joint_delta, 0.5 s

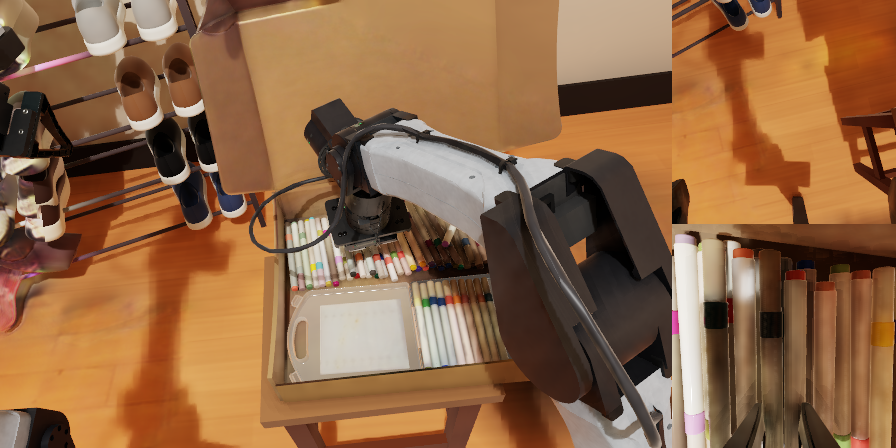R joints 42 125 103 -53 6 18, 373 2 37, 26 10 -96, 39 -92 1, 19. L joints 14 78 99 -84 5 10, 279 361 279, 47 3 -88, 4 -100 -1, 98. Camera -35 -98 589, 60 21 -77, 20 -97 -11

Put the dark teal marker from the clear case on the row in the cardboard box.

R445228214521498494499
